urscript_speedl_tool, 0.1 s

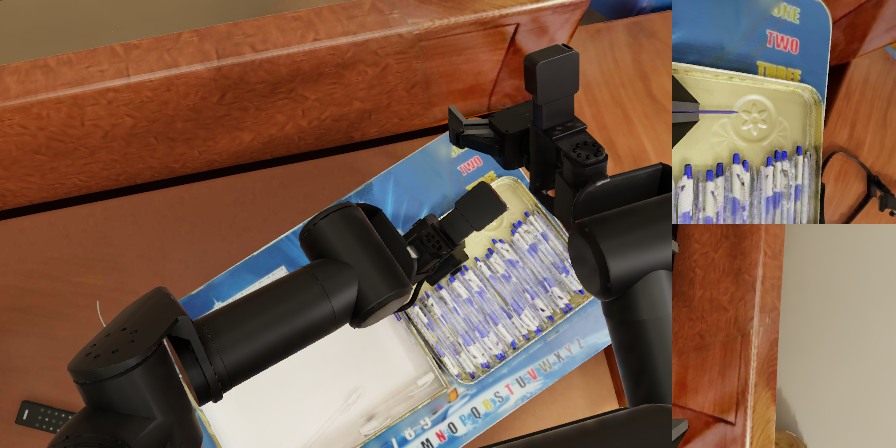R 193 747 342, -29 59 75, 94 1 35, 107. L 174 913 190, 44 83 33, 60 0 -80, 1. Camera 934, 0 97 23, 100 0 0

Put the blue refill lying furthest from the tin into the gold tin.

speedl(in_tool([0.000, 0.000, 0.000, 0.00, 0.00, 0.00]), a=5) # right
rq_move(0) # right
speedl(in_tool([0.005, 0.000, -0.007, -0.04, 0.01, 0.06]), a=5) # left
rq_move(199) # left
